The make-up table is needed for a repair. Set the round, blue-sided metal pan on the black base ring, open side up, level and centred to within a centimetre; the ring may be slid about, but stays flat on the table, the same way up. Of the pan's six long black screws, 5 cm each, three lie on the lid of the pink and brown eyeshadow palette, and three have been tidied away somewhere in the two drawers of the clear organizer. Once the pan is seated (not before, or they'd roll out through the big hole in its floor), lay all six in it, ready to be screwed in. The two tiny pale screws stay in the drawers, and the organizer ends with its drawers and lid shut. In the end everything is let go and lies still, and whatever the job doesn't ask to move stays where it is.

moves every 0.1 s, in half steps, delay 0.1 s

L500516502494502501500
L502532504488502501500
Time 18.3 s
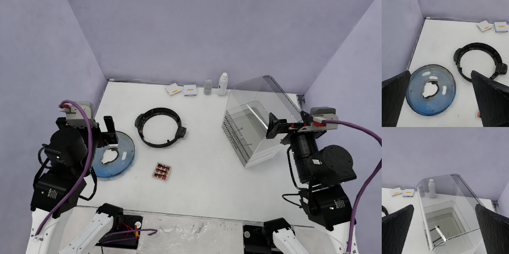C559 R570622339498489599600495502086 L430638342487519597599507512086

L505578510470506503488
L508618515452510505488
L512658521436514507482
L516680520426518508490
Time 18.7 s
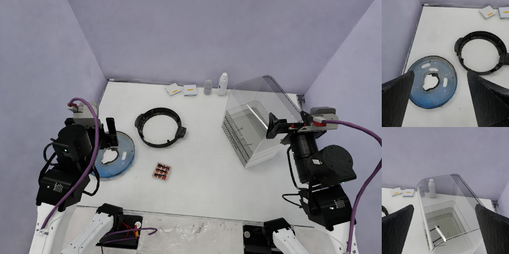C559 R570622339498489599600495502086 L430648344488532594599510509074

L520688516424522508483
L519684512424522508489
L517678510426522508482
L517672512430520507489
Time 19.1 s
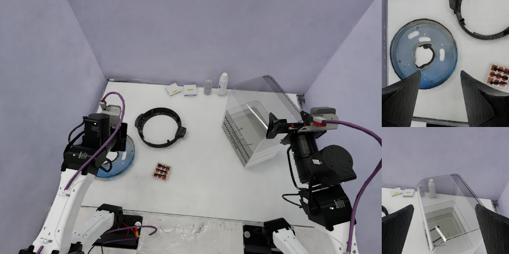C559 R570622339498489599600495502086 L432676348492564576599515498056

L513670511430520507483
L511670509432518505490
L507644509456514503493
L503624510480510500500
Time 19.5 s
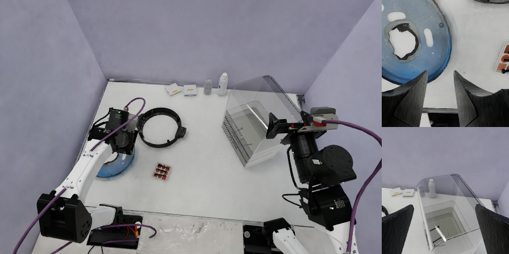C559 R570622339498490599600495502086 L435708350493591541597515481036

L501580508
L502548518508504497500
L503520524510502497500
L502510520508500497500
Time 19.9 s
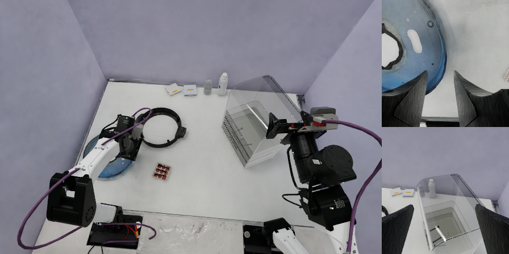C559 R570622339498490599600495502086 L435722349494594534596514478036

L501504512
L499504506
L498504502
L498506500
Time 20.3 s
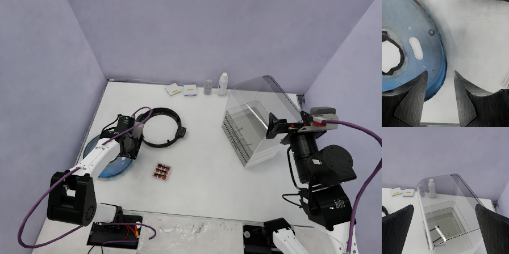C559 R570622339498490599600495502086 L436723351494593537596515478036

L498504498
L498504498
hold
hold
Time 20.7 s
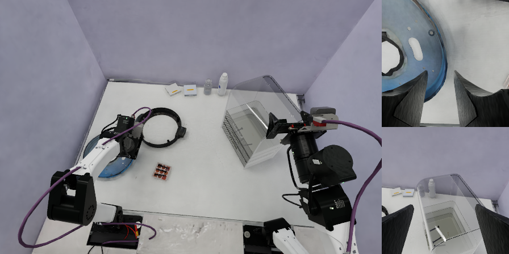C559 R570622339498490599600495502086 L435723351495593537597514478036

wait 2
L500506498
L500512498
L500512498
L500514500
L500514504502502500500
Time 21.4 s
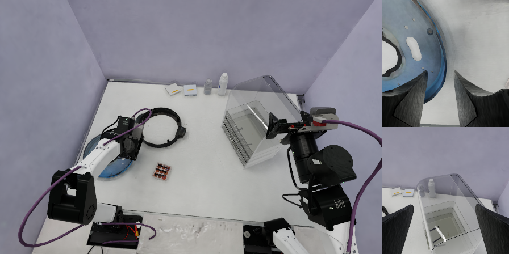C559 R570622339498490599600495502086 L435725350495593536596514478036

L500514504
L500516504502502498493
L502514504502502498493
L502514504502500500495
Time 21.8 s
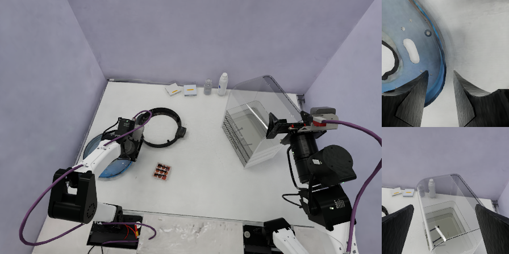C559 R570622339498490599600495502086 L435728350495593536596514477032

L502514504
L502514504
L503514506
L503514506502500500492
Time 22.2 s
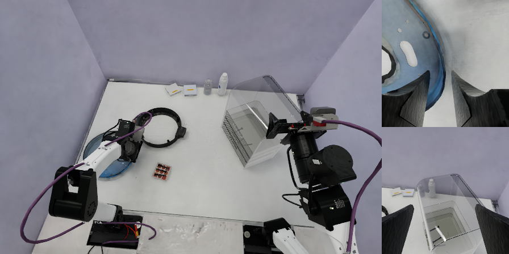C559 R570622339498490599600495502086 L435730350496593536596513477030

L503514506502500500492
L502514504502500500494
L502514504
L502514504
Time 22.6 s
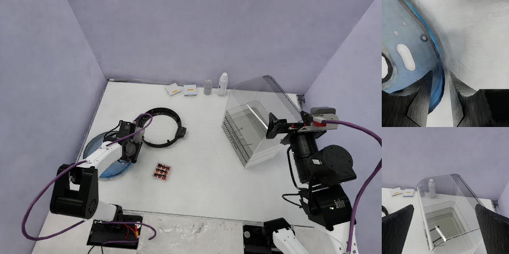C559 R570622339498490599600495502086 L435733350496593536596513477022

L503514506
L500500500500500500500
hold
L500498500
L500496500
L500494500
L500492498
L500492498
L500492498500500500478
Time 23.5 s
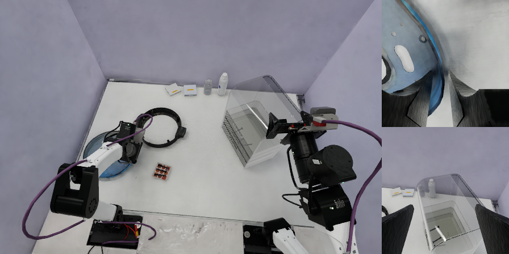C559 R570622339498490599600495502086 L435734349496593536596513477022

L500492500500500500478
L500494498500500500487
L500494498500498500494
L500496498500498500494
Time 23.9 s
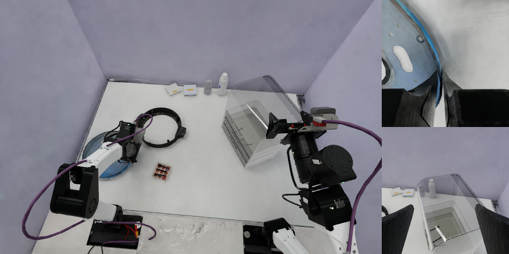C559 R570622339498490599600495502086 L435733350496593536596513476006

L500496498500498500494
L500496498
L500496498
L500496498
L500496498
L500496500
L500496502
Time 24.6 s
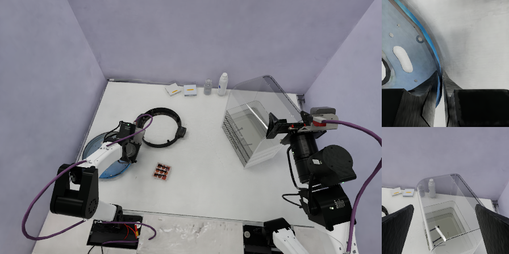C559 R570622339498490599600495502086 L435733349496593535596513476006

L500496504
L501496506
L501498506
L501498506
L501498506
L501498506
L501498506
L501498506
L501498506
L501498506
L501498506
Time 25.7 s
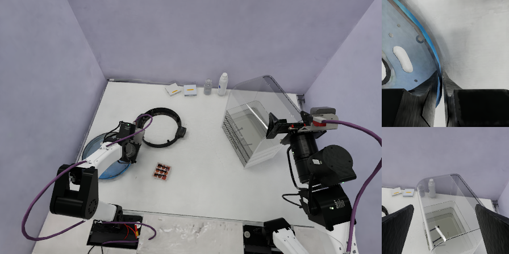C559 R570622339498490599600495502086 L435733349496594535596513477006

L501498506
L500498504
L500498504
L500498504
L500498504
L500498504
L500498504
hold
L500486504
L500476504
L500438502
L500408498500502504494
L501384494
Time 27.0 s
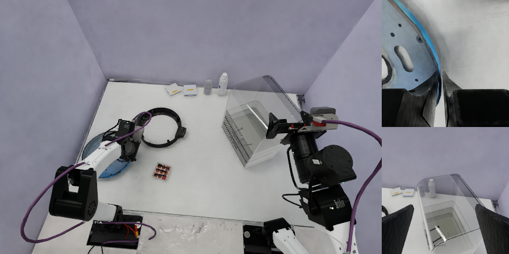C559 R570622339498490599600495502086 L436728350497593537597512478005

L499376490497502508495
L515406492491504511495
L532438497487504511495
L568478517485504514495
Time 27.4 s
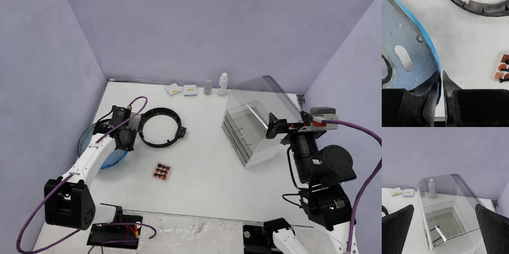C559 R570622339498490599600495502086 L438709355499591542597511480005

L597506542483502514495
L618520566485500514495
L627520581491498513495
L628514587495494513495
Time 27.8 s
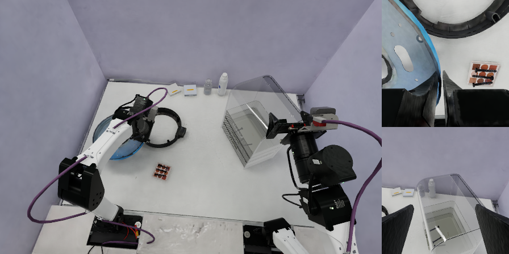C559 R570622339498490599600495502086 L456707363500593538596510475005

L626510587497494514495
L621512582497494514495
L614518574494496517495
L588532553492496519495
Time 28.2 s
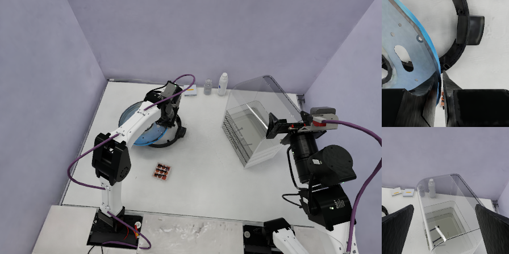C559 R570622339498490599600495502086 L481706381502592540597508476005

L562544536490496521495
L520554502488498523495
L493556487488498523495
L478542478490500523495
